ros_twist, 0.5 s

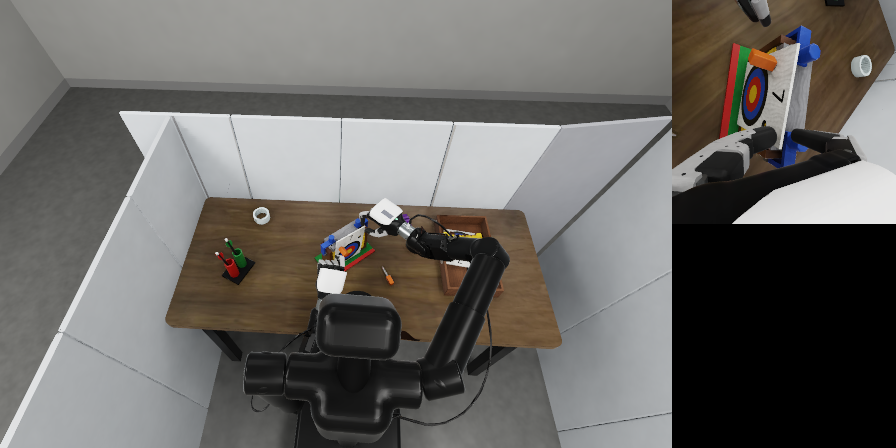R 520 -56 217, 16 57 -81, 59 60 54, 14, tips -5 126 179, -4 158 175, -14 122 115, -33 124 111, -52 127 109. L 424 50 146, 93 -2 -38, 34 -39 85, 25, tips 9 121 179, 7 164 176, 17 124 115, 36 124 110, 55 128 108. Camera -186 30 1253, 57 1 -82, 1 -100 -1

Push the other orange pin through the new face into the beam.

right_twist: {linear: {x: -0.138, y: -0.167, z: -0.132}, angular: {x: -0.67, y: -1.10, z: 0.77}}
right_gripper: {position: 0.031}
right_thumb: {thumb_x: 0.000, thumb_y: -0.013, thumb_z: 0.005}
right_index: {index_x: 0.000, index_y: 0.008, index_z: 0.004}
right_middle: {middle_x: 0.000, middle_y: 0.000, middle_z: 0.000}
right_ring: {ring_x: 0.000, ring_y: 0.000, ring_z: 0.000}
right_little: {little_x: 0.000, little_y: 0.000, little_z: 0.000}
left_twist: {linear: {x: -0.137, y: 0.237, z: 0.000}, angular: {x: -1.03, y: 0.22, z: 0.30}}
left_gripper: {position: 0.032}
left_thumb: {thumb_x: 0.000, thumb_y: 0.000, thumb_z: 0.000}
left_index: {index_x: 0.000, index_y: 0.000, index_z: 0.000}
left_middle: {middle_x: 0.000, middle_y: 0.000, middle_z: 0.000}
left_ring: {ring_x: 0.000, ring_y: 0.000, ring_z: 0.000}
left_little: {little_x: 0.000, little_y: 0.000, little_z: 0.000}
